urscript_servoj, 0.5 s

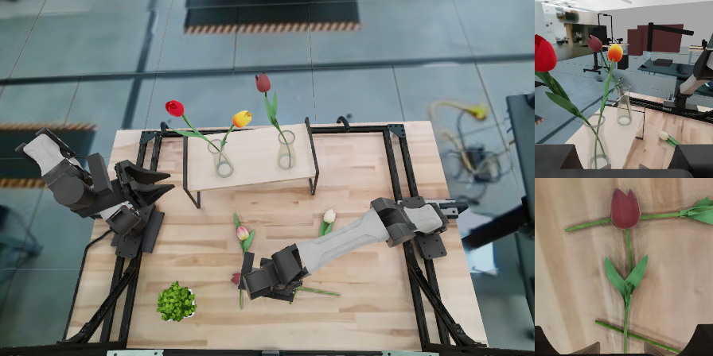R joints 11 137 124 -68 5 30, -185 -37 82, 1 18 -98, 99 -14 -1, 47. L joints -31 29 47 -28 -67 -9, 25 260 330, 45 -89 -7, -89 -45 0, 30. Camera -302 -28 1035, 43 5 -90, 1 -100 -5
servoj([0.1929, 2.3893, 2.1641, -1.1823, 0.0852, 0.5253]) # right
rq_move(92) # right
servoj([-0.5391, 0.5009, 0.8186, -0.4942, -1.1637, -0.1617]) # left
rq_move(152) # left

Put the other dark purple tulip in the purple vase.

servoj([0.1781, 2.4366, 2.0450, -1.0303, 0.0893, 0.5175]) # right
rq_move(153) # left
